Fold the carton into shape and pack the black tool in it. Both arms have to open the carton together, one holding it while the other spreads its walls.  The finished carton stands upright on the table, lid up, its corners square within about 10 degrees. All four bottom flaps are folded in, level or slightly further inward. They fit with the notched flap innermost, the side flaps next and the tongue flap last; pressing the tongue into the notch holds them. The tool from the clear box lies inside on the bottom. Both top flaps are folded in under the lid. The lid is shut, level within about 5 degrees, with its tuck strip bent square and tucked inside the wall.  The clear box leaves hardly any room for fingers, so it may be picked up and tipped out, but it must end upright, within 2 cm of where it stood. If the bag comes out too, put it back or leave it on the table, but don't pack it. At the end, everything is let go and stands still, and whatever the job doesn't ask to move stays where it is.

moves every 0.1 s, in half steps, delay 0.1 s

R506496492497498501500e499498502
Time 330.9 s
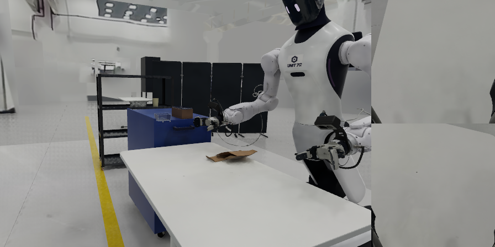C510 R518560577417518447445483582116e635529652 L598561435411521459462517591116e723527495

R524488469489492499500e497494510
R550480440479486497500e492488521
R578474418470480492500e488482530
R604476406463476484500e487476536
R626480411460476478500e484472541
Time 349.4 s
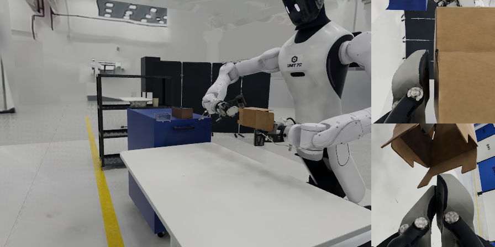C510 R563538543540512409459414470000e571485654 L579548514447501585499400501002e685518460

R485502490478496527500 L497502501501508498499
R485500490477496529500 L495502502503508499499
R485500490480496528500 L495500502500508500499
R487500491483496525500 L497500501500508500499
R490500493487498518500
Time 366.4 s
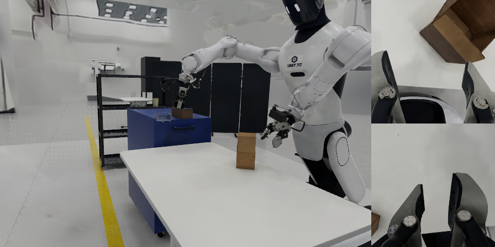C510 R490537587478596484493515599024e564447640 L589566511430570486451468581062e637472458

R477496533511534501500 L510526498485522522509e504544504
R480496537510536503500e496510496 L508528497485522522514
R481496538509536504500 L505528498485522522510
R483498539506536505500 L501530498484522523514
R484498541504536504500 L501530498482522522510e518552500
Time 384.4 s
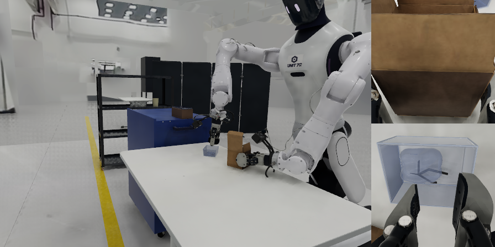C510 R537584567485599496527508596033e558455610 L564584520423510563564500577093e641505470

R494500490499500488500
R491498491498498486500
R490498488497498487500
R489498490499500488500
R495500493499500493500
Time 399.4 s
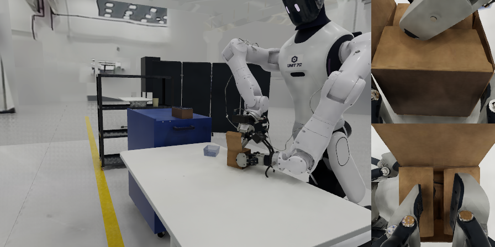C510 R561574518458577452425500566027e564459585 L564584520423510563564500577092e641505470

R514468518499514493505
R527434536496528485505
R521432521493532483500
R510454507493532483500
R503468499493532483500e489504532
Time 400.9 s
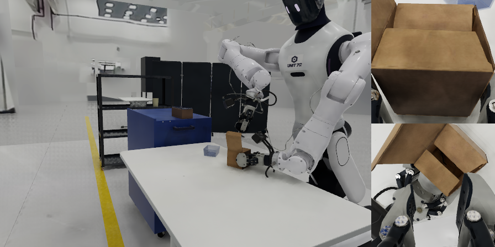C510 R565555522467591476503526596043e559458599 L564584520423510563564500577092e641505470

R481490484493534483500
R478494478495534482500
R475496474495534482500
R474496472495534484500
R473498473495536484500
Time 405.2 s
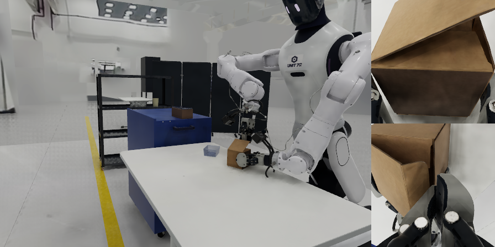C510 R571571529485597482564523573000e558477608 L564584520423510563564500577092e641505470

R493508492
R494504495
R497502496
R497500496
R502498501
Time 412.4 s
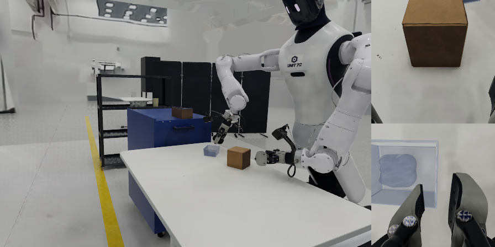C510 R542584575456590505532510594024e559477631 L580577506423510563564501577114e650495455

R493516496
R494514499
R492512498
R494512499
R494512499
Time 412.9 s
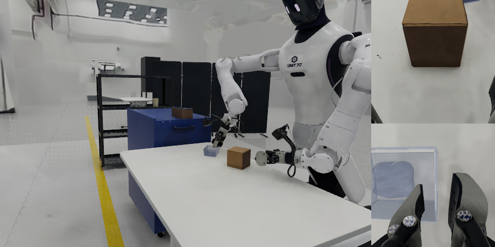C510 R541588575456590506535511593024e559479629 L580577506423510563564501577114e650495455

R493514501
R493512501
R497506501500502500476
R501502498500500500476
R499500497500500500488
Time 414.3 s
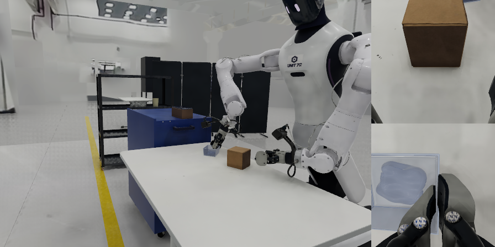C510 R540589575457590507535510593002e560479629 L580577506423510563564501577114e650495455

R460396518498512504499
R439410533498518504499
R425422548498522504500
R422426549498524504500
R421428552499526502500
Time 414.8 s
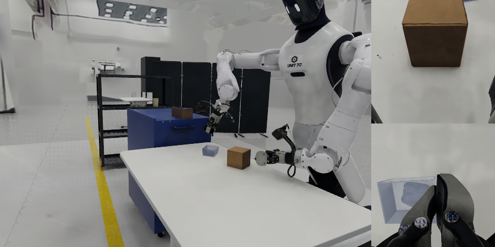C510 R529568583458590513547509588000e561468640 L580577506423510563564501577114e650495455

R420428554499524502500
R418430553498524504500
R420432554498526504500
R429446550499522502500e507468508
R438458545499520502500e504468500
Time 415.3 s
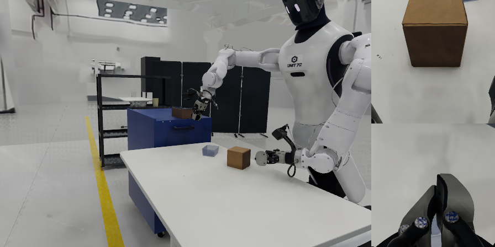C510 R510552597461590521564510576000e565462647 L580577506423510563564501577114e650495455

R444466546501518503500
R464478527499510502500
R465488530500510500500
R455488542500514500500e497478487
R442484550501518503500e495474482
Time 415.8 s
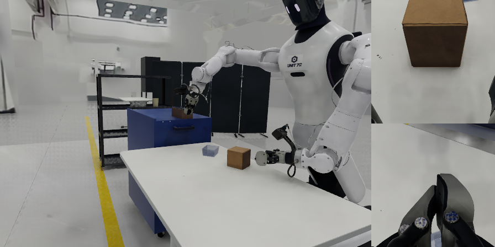C510 R500547605464590525572510569000e565458647 L580577506423510563564501577114e650495455

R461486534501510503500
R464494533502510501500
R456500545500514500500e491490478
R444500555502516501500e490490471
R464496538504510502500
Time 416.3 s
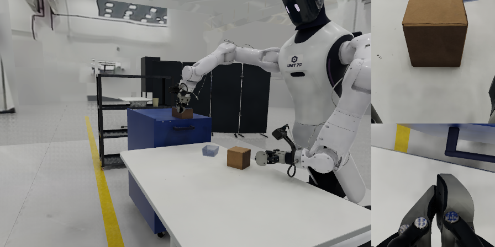C510 R488545615468590529581510558000e563455642 L580577506423510563564501577114e650495455

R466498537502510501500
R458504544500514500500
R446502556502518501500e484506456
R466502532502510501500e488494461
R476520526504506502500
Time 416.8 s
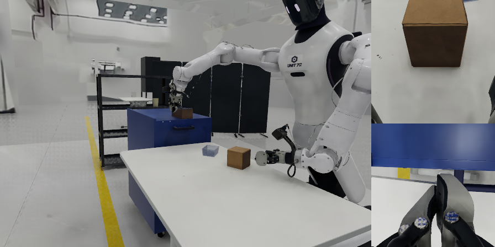C510 R477545625471590532587510549000e561456635 L580577506423510563564501577114e650495455

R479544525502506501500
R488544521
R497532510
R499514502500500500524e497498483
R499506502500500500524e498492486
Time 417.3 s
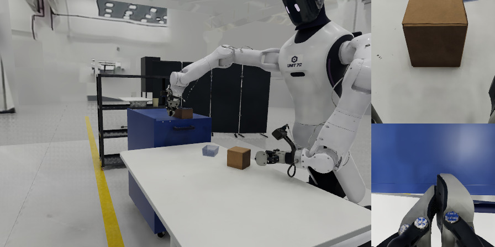C510 R474553628472590534588510546003e559461630 L580577506423510563564501577114e650495455

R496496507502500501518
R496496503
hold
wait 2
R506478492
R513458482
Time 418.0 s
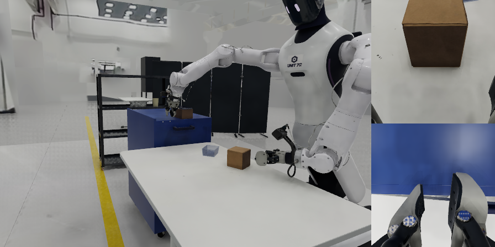C510 R474552629472590534588510546024e559459628 L580577506423510563564501577114e650495455

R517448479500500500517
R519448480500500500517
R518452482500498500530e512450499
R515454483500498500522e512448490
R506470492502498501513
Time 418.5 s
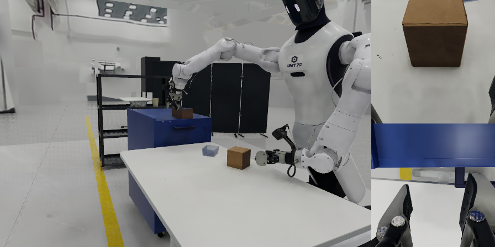C510 R478540623472590534588510546053e561450631 L580577506423510563564501577114e650495455

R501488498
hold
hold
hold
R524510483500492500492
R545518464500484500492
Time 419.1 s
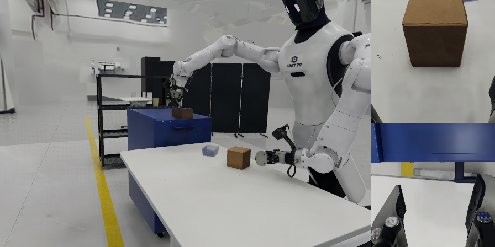C510 R479538622470589534587511547059e562446630 L580577506423510563564501577114e650495455

R558522455499480497495
R539514470501488498500e507474495
R539514470501488498486e508474488
R545516462502482501487
R555522456501480498492
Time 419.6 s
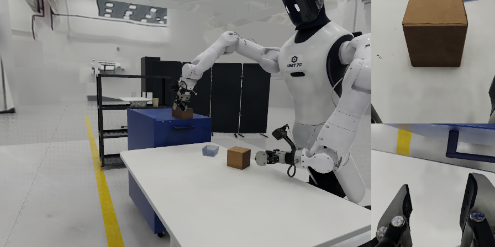C510 R489542614467589530581511557048e564441631 L580577506423510563564501577114e650495455

R539516470499486497500
R538516472500488500500
R548522466500486500500e503488490
R561530458499482497500e502490487
R540518473501488498500
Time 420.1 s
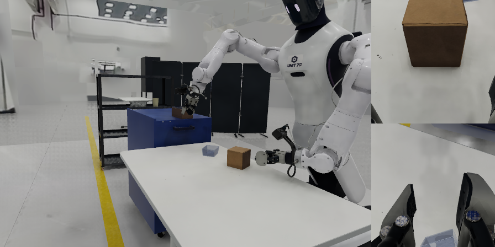C510 R502547604462589525571511569040e565438631 L580577506423510563564501577114e650495455

R539520475501488498492
R547526468500486500492
R561534461501484498495
R543526472501488498500
R542526474501490498500
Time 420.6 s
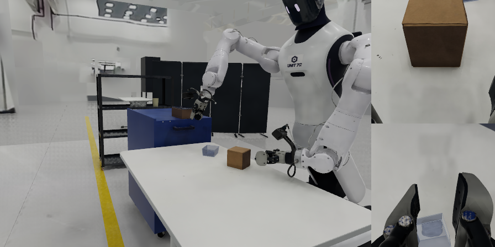C510 R512553597460589521564511576033e565438629 L580577506423510563564501577114e650495455

R547530468500488500500
R561538461499484497500e489524490
R543526476501488498500e492520498
R544528475499490497492
R549530468500488500492
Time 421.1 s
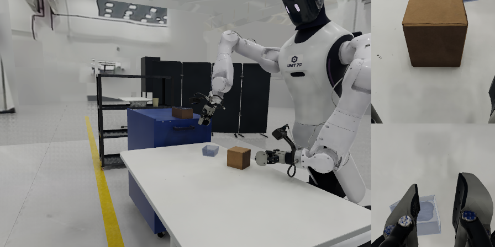C510 R523559590458589517556510582033e563441626 L580577506423510563564501577114e650495455

R562538464501484498495
R544526475501490498500
R541528476501490498500
R547534468500486500500
R557540466500484496500e488538474
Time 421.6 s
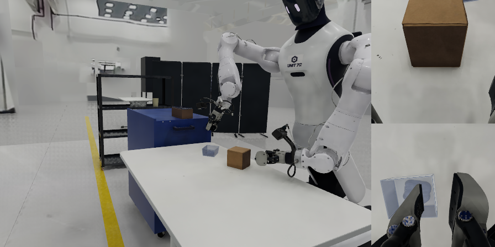C510 R534567582456589512547511588025e560446619 L580577506423510563564501577114e650495455

R544528475500490496500e492530485
R525530481501492498500
R513536482500492500500
R509536487
R508528488500496500500
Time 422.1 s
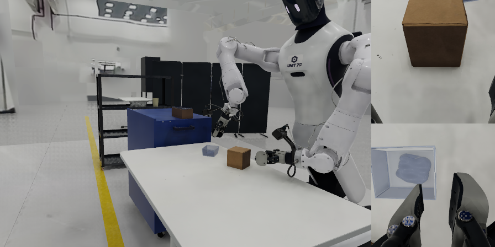C510 R541574577456589509539511591025e558452614 L580577506423510563564501577114e650495455

R505522489
R504518491500496500500
R504516493
R504516493501496498500
R504516491
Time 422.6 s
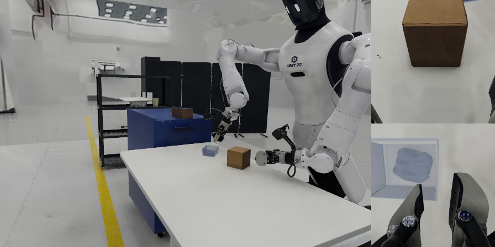C510 R542580575456589507536510593025e558457610 L580577506423510563564501577114e650495455

R504514493e497518501
R504510496e498514504
R503506499
hold
hold
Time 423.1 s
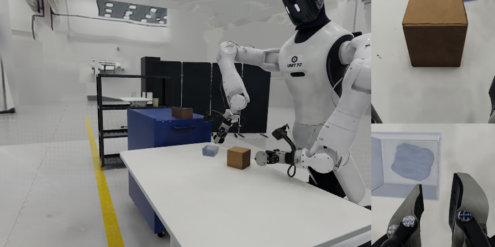C510 R543582574456590507535510593025e558460610 L580577505423510563564501577114e650495455

hold
R489522504499502502500
R479542507500506500500
R479552510501504498491
R479548507500502500491
R490528506500500500479
R498510504500500500483
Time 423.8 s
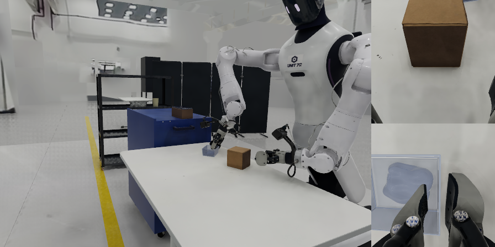C510 R538591575456589508538511592012e557466608 L580577505423510563564501577114e650495455

R500502500500500500493
hold
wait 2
R502480501
R502458501
R496442498e500462536
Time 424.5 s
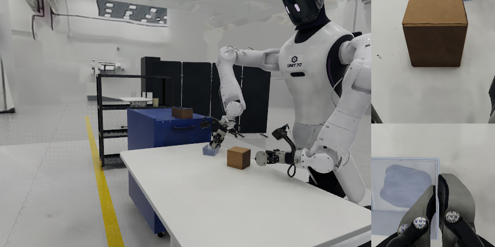C510 R538590575456590508538510592002e557466609 L580577505423510563564501577114e650495455

R496440498e501464538
R498462495
R497484496
R500496500
hold
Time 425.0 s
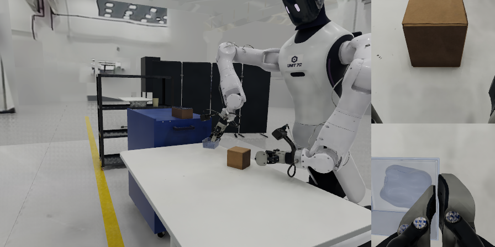C510 R538581575456589508538511592002e558459615 L580577505423510563564501577114e650495455

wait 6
R472472522500508500499
R440442544500518500499
R423426553499524502499
R423426553499524502499
R423428553499524502499e516472566
R423428553499524502499e518478563
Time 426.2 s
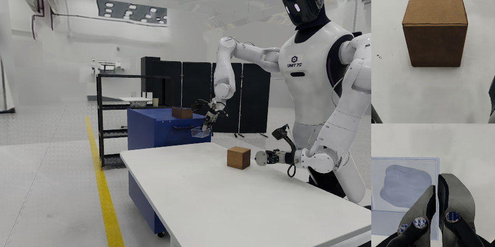C510 R524566586459590516552509585002e560450626 L580577505423510563564501577114e650495455

R423430551496526503499
R422428551496524503499
R431444551499522502499
R438460545499520502499
R446470542500516500499
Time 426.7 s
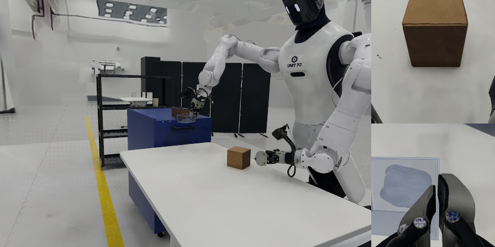C510 R507551599462590523568510573002e564445636 L580577505423510563564501577114e650495455

R466480528499510502499
R464486532499510502499
R455490542500514500499e498492486
R440488553502518501499e495494479
R459490533503510504499
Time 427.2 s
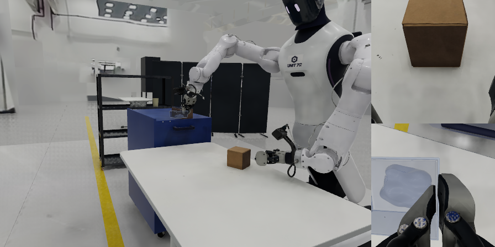C510 R496546608466590526576510564002e564445637 L580577505423510563564501577114e650495455

R464498533501510503499
R456504543500512500499
R444502555502516501499e487512471
R464502532502510501499e491502469
R463500535504508502499
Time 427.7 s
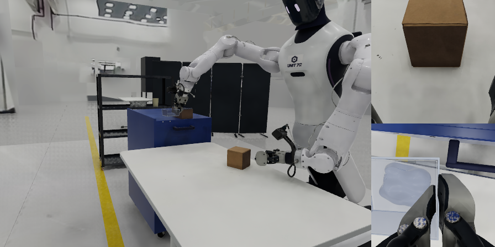C510 R485545618468590530582511556002e562446633 L580577505423510563564501577114e650495455

R455504542500512500499
R446504556502516501499
R466504532502510501499
R475524519502506501499e488526465
R476548517500504500499e485542457
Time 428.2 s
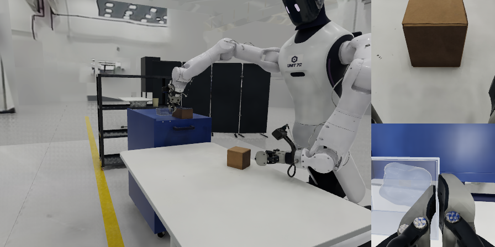C510 R476547627471590533587511548002e560452628 L580577505423510563564501577114e650495455

R483544521
R496532512
R498514499500500500523
R499506497500500500523
R499500497500500500516
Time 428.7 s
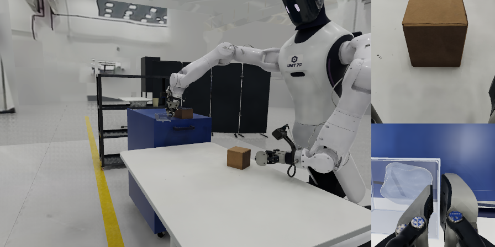C510 R474554630471590534588511546014e558458623 L580577505423510563564501577114e650495455

hold
hold
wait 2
R507480490
R513458482
R515444478500500500517
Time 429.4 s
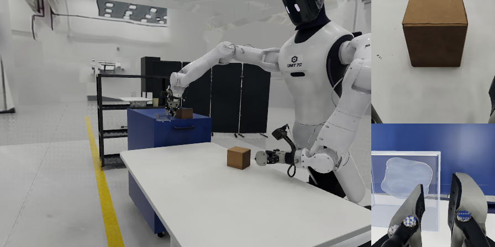C510 R475552628472589534588510546023e558455623 L580577505423510563564501577114e650495455

R516444481500500500517
R516448481499500502531e514446494
R515450483499500502522e514448489
R508468493502498501513
R502488501
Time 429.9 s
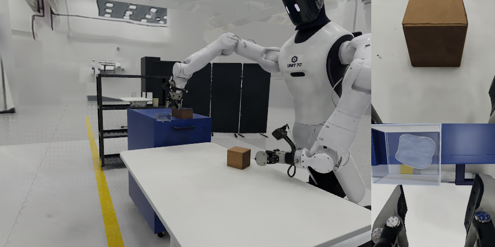C510 R478539623471590534588511546059e561444623 L580577505423510563564501577114e650495455

R503500504
hold
hold
hold
hold
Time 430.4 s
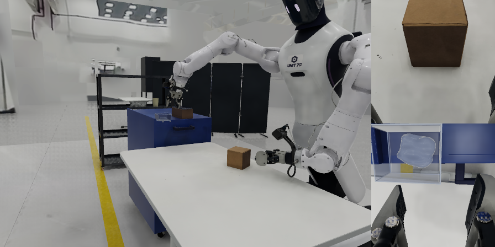C510 R479539623471589534588511547060e562443623 L580577505423510563564501577114e650495455

hold
hold
hold
hold
hold
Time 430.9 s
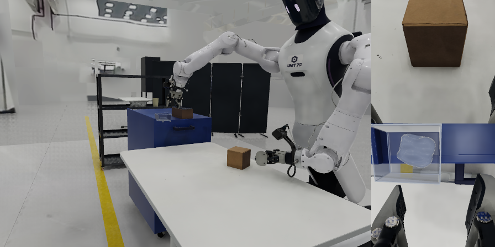C510 R479538623471589534588511547060e562443623 L580577505423510563564501577114e650495455

hold
hold
hold
